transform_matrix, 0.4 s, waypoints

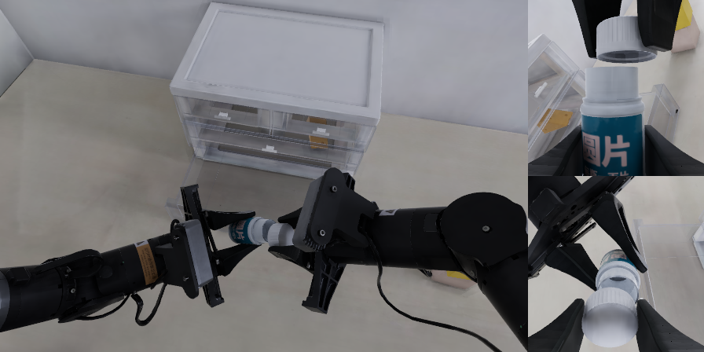R 267 -35 225, 11 76 -64, 99 -11 4, 34. L 283 18 183, 60 -75 -28, -73 -36 -58, 36. Camera 104 -43 634, 51 11 -85, 21 -98 0
right matrix: 0.043 0.993 0.107 0.267 0.641 -0.109 0.760 -0.035 0.766 0.036 -0.642 0.225; gripper: 0.034
left matrix: -0.337 -0.726 0.599 0.283 -0.555 -0.361 -0.749 0.018 0.761 -0.585 -0.281 0.183; gripper: 0.036

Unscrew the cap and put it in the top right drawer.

right matrix: 0.009 0.993 0.121 0.267 0.648 -0.098 0.756 -0.044 0.762 0.071 -0.644 0.237; gripper: 0.000
left matrix: -0.343 -0.726 0.597 0.283 -0.559 -0.353 -0.750 0.018 0.755 -0.591 -0.285 0.183; gripper: 0.000
